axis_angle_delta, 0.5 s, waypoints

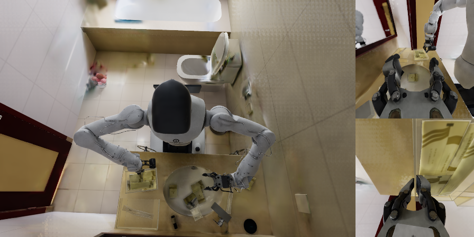R 244 -261 36, 5 1 -100, 99 15 5, 4. L 326 181 237, 9 -99 14, -99 -10 -3, 71. Camera 387 19 1372, -39 -1 -92, -3 100 0

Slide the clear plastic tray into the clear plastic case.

right position: 5.0 1.5 0.1; rotation: 0.00 -0.03 -1.00 8.5; gripper: 0.0
left position: 0.0 0.0 0.0; rotation: -0.41 0.90 0.13 0.1; gripper: 7.2
